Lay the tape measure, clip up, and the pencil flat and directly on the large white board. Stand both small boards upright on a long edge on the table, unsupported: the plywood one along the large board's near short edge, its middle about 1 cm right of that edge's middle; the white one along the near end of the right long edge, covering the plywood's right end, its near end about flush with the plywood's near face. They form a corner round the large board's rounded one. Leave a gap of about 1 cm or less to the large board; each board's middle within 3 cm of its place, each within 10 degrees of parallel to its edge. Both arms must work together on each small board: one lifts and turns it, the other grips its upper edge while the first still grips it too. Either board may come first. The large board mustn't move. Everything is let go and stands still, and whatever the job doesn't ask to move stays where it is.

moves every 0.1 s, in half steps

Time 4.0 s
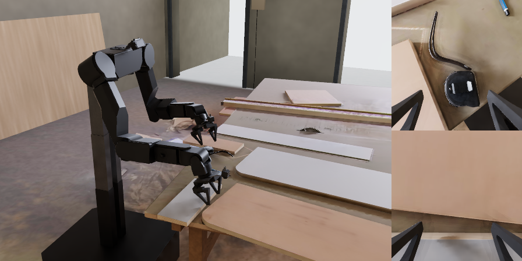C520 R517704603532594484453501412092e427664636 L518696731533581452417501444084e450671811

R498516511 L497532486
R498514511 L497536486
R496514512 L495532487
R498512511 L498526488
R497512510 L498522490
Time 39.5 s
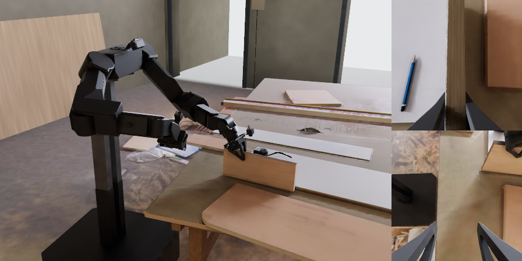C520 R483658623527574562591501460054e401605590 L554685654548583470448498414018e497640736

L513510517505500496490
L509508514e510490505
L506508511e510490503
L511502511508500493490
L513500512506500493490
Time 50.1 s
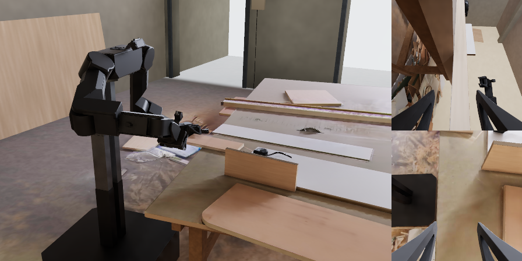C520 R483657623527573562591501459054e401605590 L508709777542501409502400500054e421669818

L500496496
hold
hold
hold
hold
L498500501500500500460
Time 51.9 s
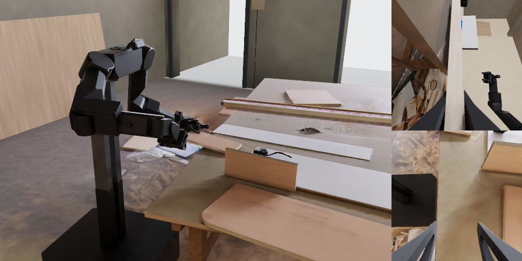C520 R483657623527573562591501459054e401605589 L507701775535510407500401489017e418666823

L524444472523524470490
L522442468520524469490
L521444471520526467490
Re501488497 L521446471518526468490
Re501486497 L521446471518524470490
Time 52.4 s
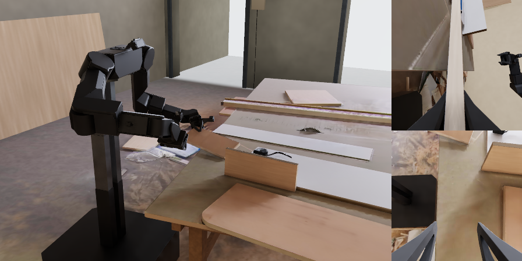C520 R483657624527573562591501459054e401604589 L508696768518524405479406472017e426664828

L521446471518524468490e547478529
L518446470516526464490e549478528
R501500504 L517450472516526464490
R500502504 L519450471515524466490
L516450468513526465490
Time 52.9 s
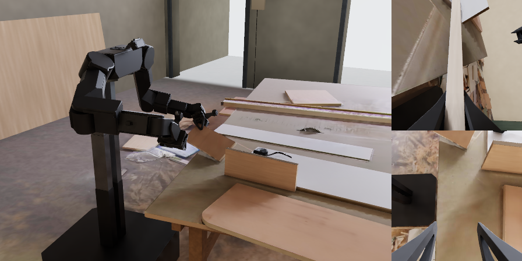C520 R483657624527573562591501459054e402604589 L510691762506538408452420464017e435661831

L517448470512526463490
R514500527499496498500 L518454474507520467490e543484512
R526502552499492498500 L515456477506518472490e541482512
R531500576500486500500 L514462482509518473490
R535500592502484499500e559508510 L513462478505518473490
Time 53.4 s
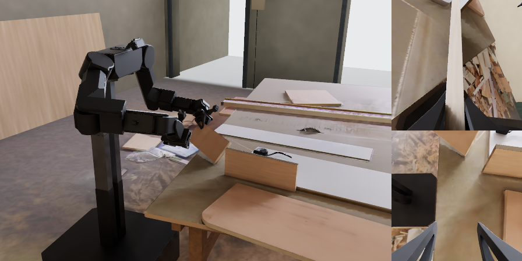C520 R487658631525575561592500462054e406604590 L512687757500547411432435466017e443659832

R534500590502484499500 L512460476502518471490
R529502583502484499500 L513460478502518471490
R533502582502484499500 L513462478503518473490
R534502583502484499500 L516462479503516473490
R534498583502486499500 L516460479502516471490e535488502
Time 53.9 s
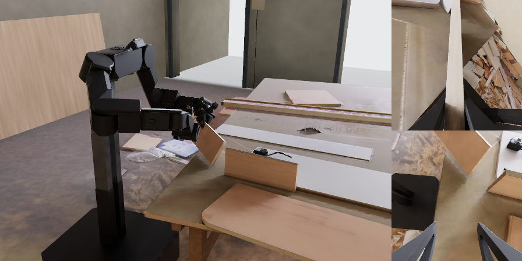C520 R495659649519575564596500472054e419607593 L513684752496552414418450473017e449659830

R521498554502490499500 L512466487499510481490e526486507
R519500555500490500500 L510466488499512481490
R527502560496492501500 L511470483500514477490
R534500583498488501500 L515466477500516472490
R522496564500488500500 L513468482497510480490
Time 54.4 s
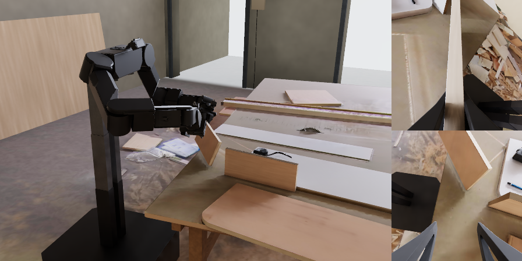C520 R501659662514576563598500479054e431608598 L514682749495556417409463480017e454658829

R519498555498490501500 L512468481495510481490
R526502557496492501500 L508472476496514478490
R532500578496490501500 L514468469496516474490
R536502589496488501500 L513470467495516474490
R537504574496490501500e565514548 L512474470493514477490
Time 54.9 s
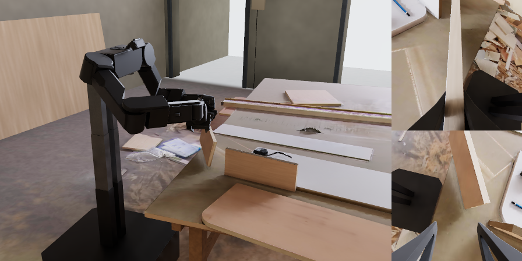C520 R506660678508580560599499488054e443609605 L515681745495559419403479491017e458659826

R539504562496494501500e558514546 L511476472491514478490
R530504544 L511480479492510484490
R522502536499498503500 L513480482493506488490
R522504530 L511482485495506487490
R525502533498498501500 L511480483493506488490
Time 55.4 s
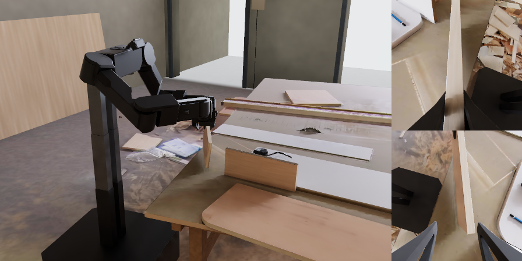C520 R511660688505581558600500492054e452611612 L516681742494559420401489500017e460661823

R519502533 L513478482491506488490
R519504523499498503500 L514478486491504488490
R516504515 L514478491494502489490
R516502515498500501500 L512478491493502492490
R513502517 L512476491493502492490
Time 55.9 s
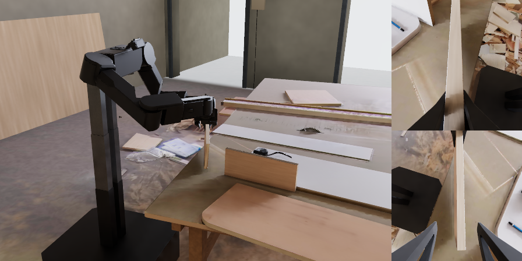C520 R513660692504582558600500494054e456611616 L516681740494559420400494504017e461662820

R513502518499500503500 L514476491493502492490
R515502518 L512478491494502489490
R513502512 L512478493493500492490
R510502505 L512476493492500495490e510494503
R507502502 L511476494492500497490e510492505
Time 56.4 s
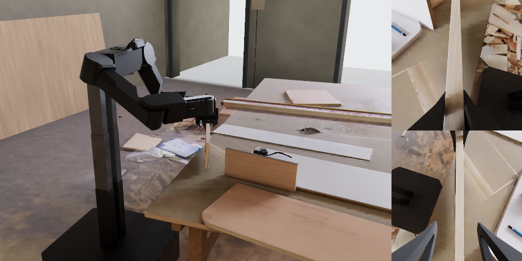C520 R514660695503582557600500495054e458610618 L517681738494558419400497505017e461662819

R507502502 L508480499
R507502502 L504484500
R507502502 L505488502
R505502502 L504488500
R503500503 L504492500
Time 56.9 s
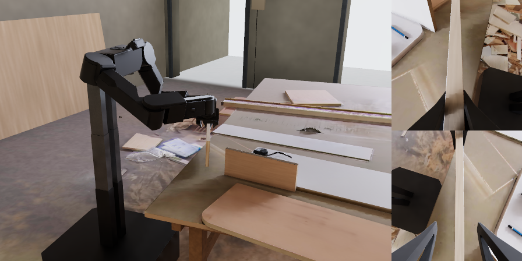C520 R514661695503582557600501494054e458610618 L517679738495557418400498505017e462662820

L500496500
hold
hold
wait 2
R502526510
R502548516
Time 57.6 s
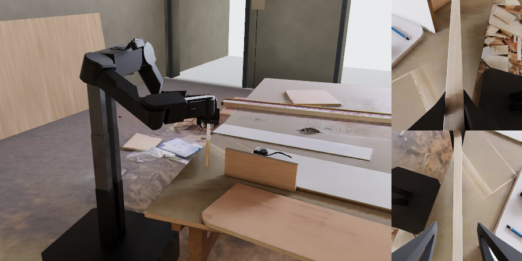C520 R516662695504582557600499494054e459611619 L517678738495557418400499505017e462662820

R497558520
R489546515
R492536507
R498530507
R495534510
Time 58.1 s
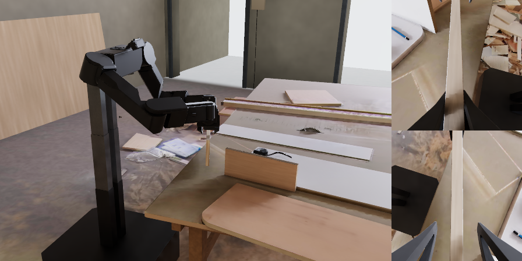C520 R516670698504583556600500494054e460616622 L517678738495557418400499505017e462662820

R492534512
R493528509
R494524507
R495522508
R494520507
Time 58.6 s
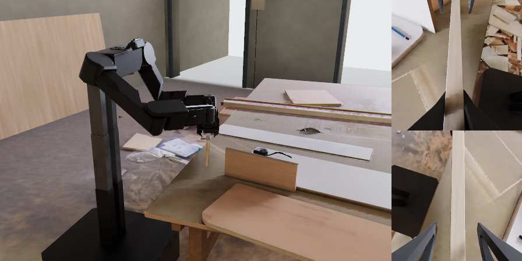C520 R515675699503582556600500494054e460619623 L517678738495557418400498505017e462662820

R494520507
R495520504
R495516504
R493512503
R493510503
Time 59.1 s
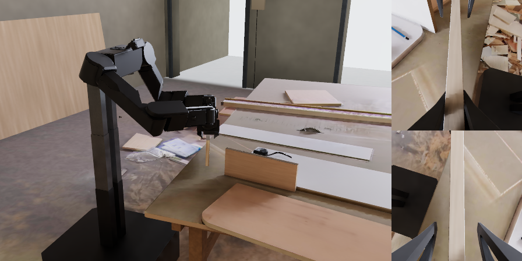C520 R516676700503582556600500494054e460620624 L517679738495557418400498505017e462662820

R493510503
R493510503
R493510503
R494508502
hold
hold
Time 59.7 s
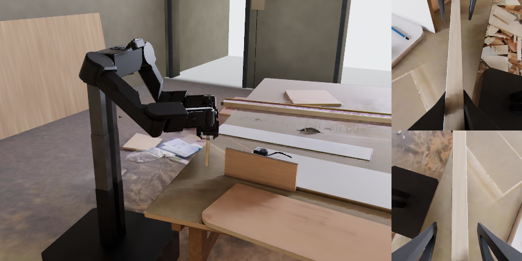C520 R515677700503582557600501494054e460621624 L517679738495557418400498505017e462662820

hold
R500500500500498500460
R500500500500498500460
R502500499500500500460
R500500500500500500479
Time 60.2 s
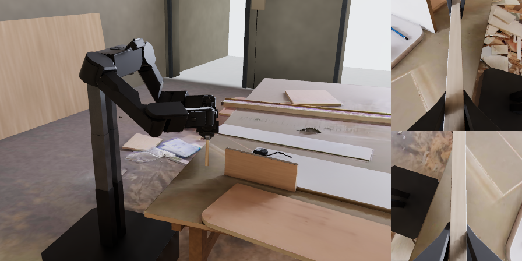C520 R515677700503582557600501494017e460621624 L517679738495557418400499506017e462662820

R500500500500500500483
R498500501500500500483
R498500501500500500483
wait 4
L502500499500500500539
L502500499500500500539
L501502502502500499533
R504492500 L496506501502502499513
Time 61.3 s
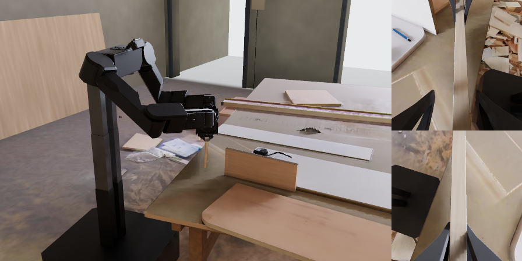C520 R514679700502583556600502494017e460622624 L518678738496556417400499505053e462661820

R508488499 L496506500
R508488499 L498504501
R508488499 L497504499
R508488499 L498476507
R506490498 L499446515
R504494499 L500428523
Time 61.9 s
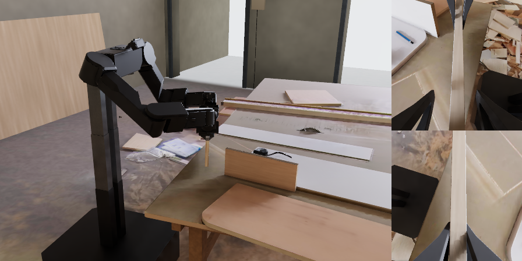C520 R515678700503582557600501494017e460621624 L518671740496555417400498504054e463658824

L499446515
R531500497500514500490 L500460522
R561502496500528500490 L499466537
R554502497500522500490 L506480538
R554502501501520502490 L507478540
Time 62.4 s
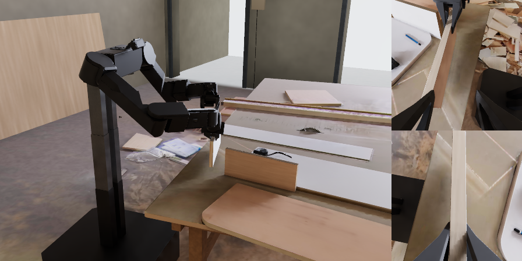C520 R523678698511582556598501480017e461621626 L519661748496556417400499505054e466648833

R565502501502528499490 L505468541
R556502502502522499490 L507478540
R553502499500520500490 L507492523
R564508495498528501490
R554502501500522500490 L497502497
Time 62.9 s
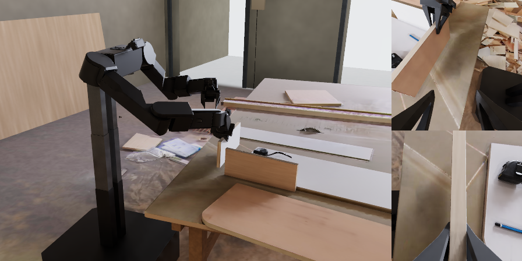C520 R538679697523582553591501459017e465622631 L520657753496557418400500505054e467643837

R546504497500516500490 L497502497
R548508492500516500490 L497502497
R554510490500518500490 L499502498
R536504493497512499490e510504522 L497502497
R522510490
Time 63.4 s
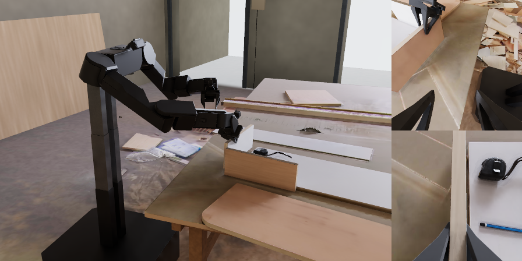C520 R547680695530582550585501448017e468621636 L520657753496557418400500505054e467643837

R514516492
R509526495
R511524494
R509520495
R509514496
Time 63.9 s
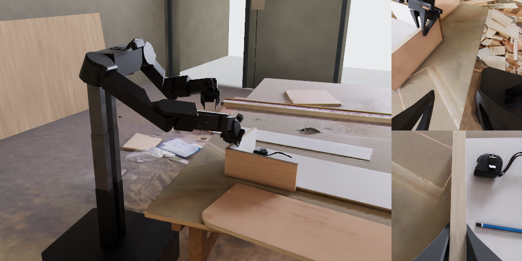C520 R550684692530581550585502447017e470621639 L520657753496557418400500505054e466644837

R509510496
R510508498
R507512497
R504510499
R500510500
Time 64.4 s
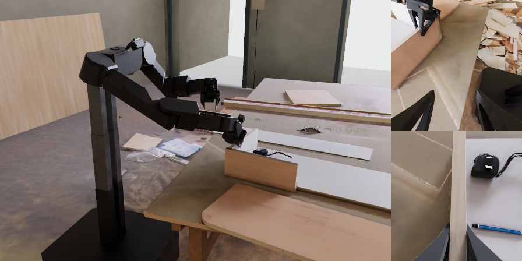C520 R552684692530581551585501448017e471620641 L520657753496557418400500505054e466644837

R499510498
R497510499
R499510498
R497510499
R497508499
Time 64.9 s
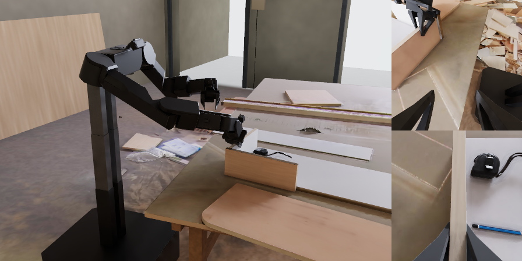C520 R552684692530581550585501448017e472620641 L520657753496557418400500505054e466644837

R497506499
R498506501
R498506501
R498506501
R497506499
R497506499
R497506499500500500538
R497506499500500500538
R496504500501500502533
R498500501503500501513
